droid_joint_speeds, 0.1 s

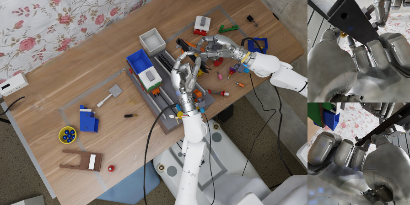R joints -70 -48 -5 -119 45 5 7, 508 -108 352, 9 99 12, -95 5 31, 6, tips -54 -154 232, -53 -166 232, -29 -143 139, -8 -143 134, 11 -149 126. L joints 57 21 39 -118 -35 -14 22, 486 -58 417, 16 -79 59, 94 -6 -34, 21, tips -61 152 219, -61 181 220, -33 153 124, -12 156 120, 8 161 112. Camera 275 271 1205, 20 -14 -97, -58 -81 0

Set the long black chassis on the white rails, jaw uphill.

[0.00, 0.00, 0.00, 0.00, 0.00, 0.00, 0.00, 1.00, 0.000, 0.000, 0.000, 0.000, 0.000, 0.000, 0.000, 0.000, 0.000, 0.000, 0.000, 0.000, 0.000, 0.000, 0.000, 0.13, 0.15, -0.09, 0.01, -0.08, -0.15, -0.13, 0.69, -0.007, -0.012, 0.004, -0.006, 0.016, 0.004, 0.000, 0.000, 0.000, 0.000, 0.000, 0.000, 0.000, 0.000, 0.000]
